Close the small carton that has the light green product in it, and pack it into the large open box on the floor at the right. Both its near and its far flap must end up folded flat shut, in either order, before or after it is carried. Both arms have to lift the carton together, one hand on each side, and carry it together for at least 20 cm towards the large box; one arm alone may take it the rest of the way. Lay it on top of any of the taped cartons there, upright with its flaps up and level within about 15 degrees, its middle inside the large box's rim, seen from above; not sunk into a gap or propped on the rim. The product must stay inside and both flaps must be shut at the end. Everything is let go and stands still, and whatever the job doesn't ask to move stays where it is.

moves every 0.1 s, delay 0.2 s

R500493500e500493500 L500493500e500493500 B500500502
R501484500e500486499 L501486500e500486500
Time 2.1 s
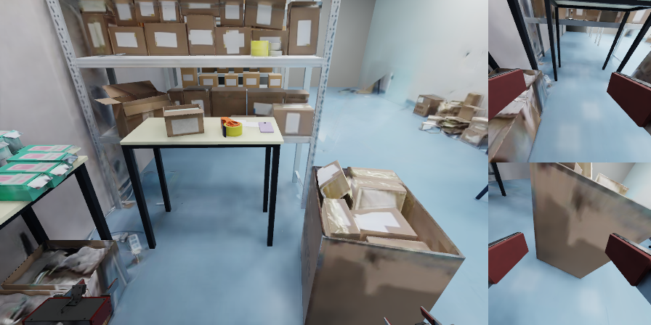C528 R607665339500535594595470511092e627647194 L394659359500532595600498501092e394659214 E500528

R501480500e500482499 L501482500e500483500
R501481500e500482500 L501482500e501483501
R500481500e500482500 L501482501e501483500
R500482500e500482500 L501483501e500483501
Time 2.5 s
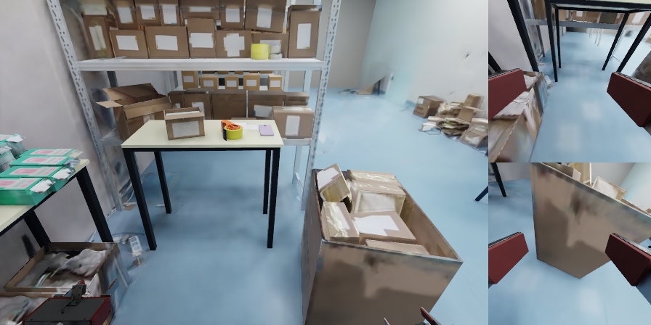C528 R607665339500535594595470511092e627648194 L394660359500532595600498501092e394660214 E500528

R501482500e500482500 L501482500e500483500
R501482500e500482499 L501482500e500483500
R500482500e500482500 L500482500e500482500
R500482500e500482500 L500482500e500482500
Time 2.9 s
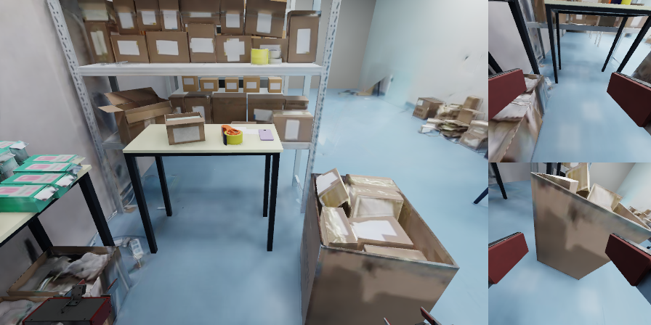C528 R607665339500535594595470511092e627648194 L394660359500532595600498501092e394660214 E500528

R500483499e500482499 L501482500e501483500
R500482499e500482499 L501482500e501483500
R500482500e500483500 L501483501e500483500
R500482500e500483500 L501483501e500483501
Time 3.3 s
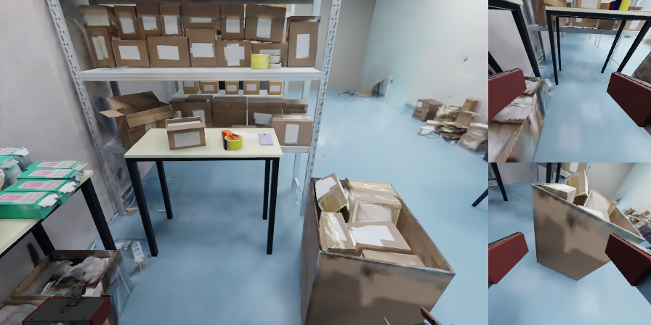C528 R607664339500535594595469511092e627648194 L394660359500532595600498501092e394660214 E500528

R501482500e500482500 L501482500e500482500
R501482500e500482500 L501482500e500482500
R500482500e500482500 L501482500e500483500
R500482500e500483500 L500482500e500483500
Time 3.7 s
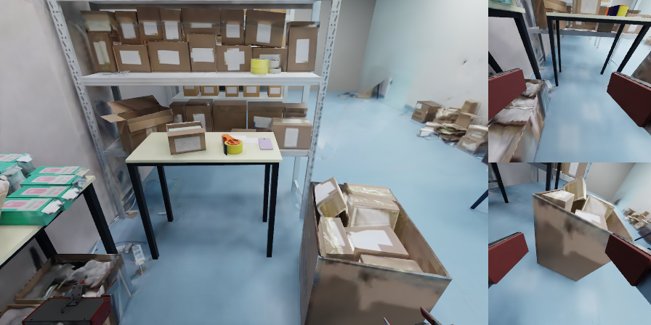C528 R607664339500535594595470511092e627648194 L394660359500532595600498501092e394660214 E500528

R500482500e500482500 L500482500e501483500
R501483500e500482500 L500482500e501482500
R500482500e500482500 L501482500e500482500
R500482500e500482500 L501482500e500483500
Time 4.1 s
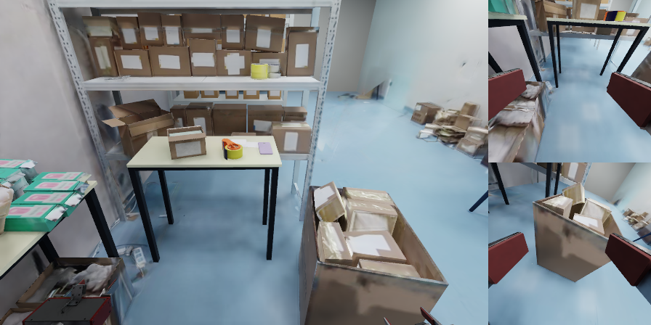C528 R607664339500535594595469511092e627648194 L394660359500532595600498501092e394660214 E500528

R500482500e500482500 L500482501e500483501
R501482500e500482500 L500483501e500483501
R501482500e500482500 L501483500e500483500
R500482500e500482500 L501482500e500483500
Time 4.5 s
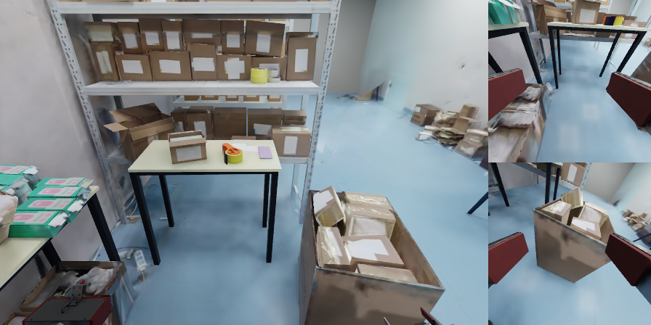C528 R607664339500535594595469511092e627648194 L394660359500532595600498501092e394660214 E500528

R500482500e500482500 L500482500e500482500
R500482500e500482499 L500482500e500482500
R500482500e500482500 L500482500e500483500
R501482500e500483499 L501483500e500483500
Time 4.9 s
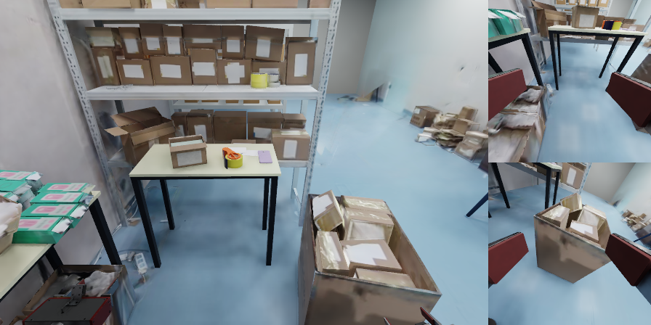C528 R607664339500535594595469511092e627648194 L394660359500532595600498501092e394660214 E500528

R501482500e500482499 L501483500e500483500
R500482499e500482499 L500482500e501483500
R500482499e500482499 L500482500e501483501
R500482500e500482500 L500482501e500483500
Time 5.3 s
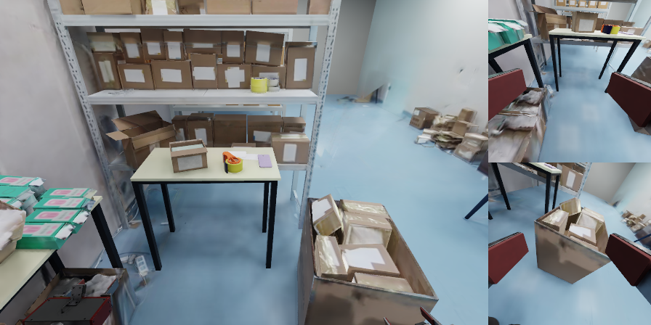C528 R607664339500535594595469511092e627648194 L394659359500532595600498501092e394660214 E500528

R500482500e500482500 L501482501e500482501
R501482500e500482500 L501482500e500482500
R501482500e500483500 L500483500e500483500
R500483500e500483500 L500483500e500483500
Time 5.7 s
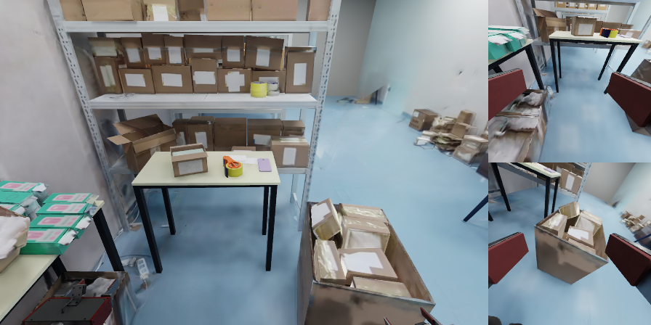C528 R607664339500535594595469511092e627648194 L394660359500532595600498501092e394660214 E500528

R500483500e500482500 L501482500e500482500
R500482500e500482500 L501482500e500482500
R500482500e500482500 L500482500e500483500
R501487500e500488500 L500488500e500488500
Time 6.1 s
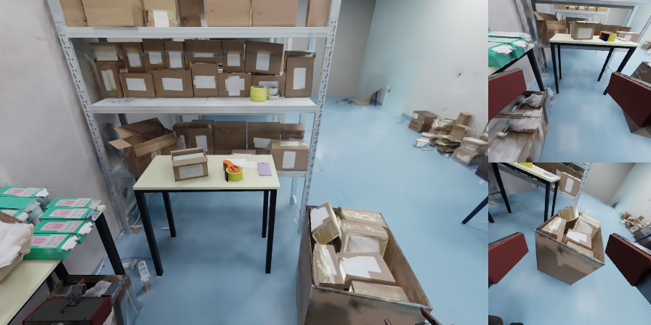C528 R607664339500535594595469511092e627648194 L394660359500532595600498501092e394661214 E500528

R501495500e500495500 L500495500e501495500
Re500498500 Le501498500
Re500498500 Le500498500
Re500498499 Le500498500
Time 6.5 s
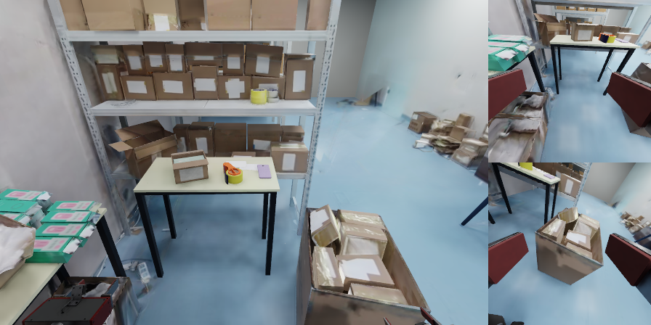C528 R607664339500535594595470511092e627648194 L394660359500533595600498501092e394660214 E500528

Re500498499 Le500498500
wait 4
R491496505499497500491 L506496505499502500491
R483493510498495501491 L511493509498504501491
R476490516497493501488 L516488513498505501488
R470489520497491501489 L520486515498506501489
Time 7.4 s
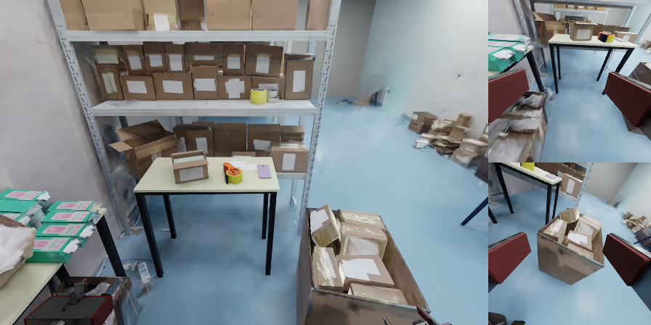C528 R603663341497537593594471515084e629649199 L397658361502534594600498498084e392661219 E500528

R464485524497489502487 L524483519497508502487
R460484526495488502490 L526481521497509502489
R456482529495487502488 L528479523497509502488
R453481531495486503489 L531478524496510502490
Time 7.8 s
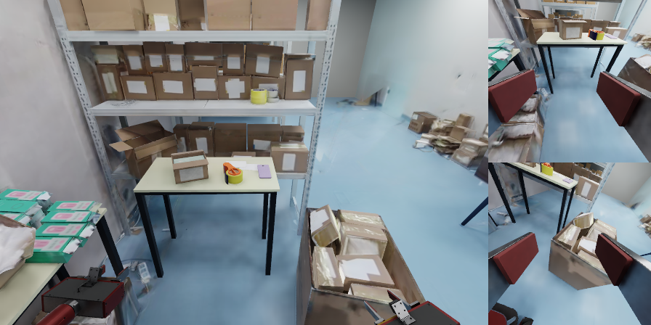C528 R588658351481543588591475532066e633654219 L407652368512539591599500487065e385661234 E500528

R451480533495485503487 L532476526496511502487
R449479533495485503490 L533476527496511502489
R449478533494485503488 L533475527496510502487
R449478533494485503489 L533475527496510502489
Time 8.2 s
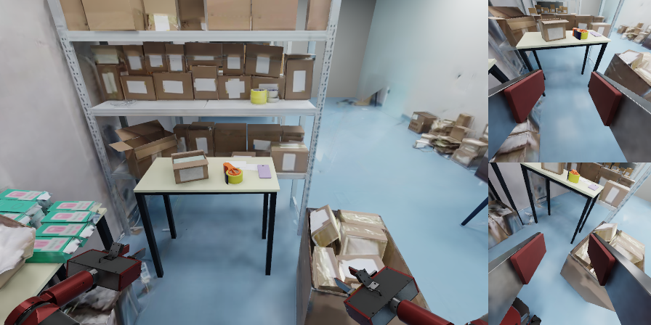C528 R566650364460549578582482554048e631656249 L421642379525545586596501471048e380658259 E500528

R450479532495485503487 L532476526496511502487
R451480531495485503489 L531476525497511502489
R454481529495487502488 L529477523497509502488
R457482527495488502490 L527479522497508502490
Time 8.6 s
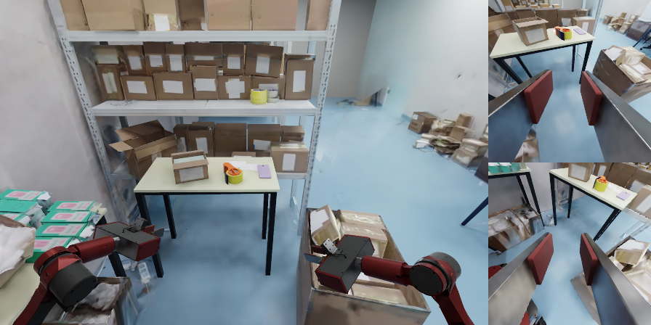C528 R545643378442553561568491573029e621651278 L435633390537551577590501456029e378649283 E500528

R462484523496489502488 L524481520497508502488
R466485520497490502489 L521483517497507501489
R473488517497492502487 L517486513498506501487
R479491513497494502490 L514489511499505501489
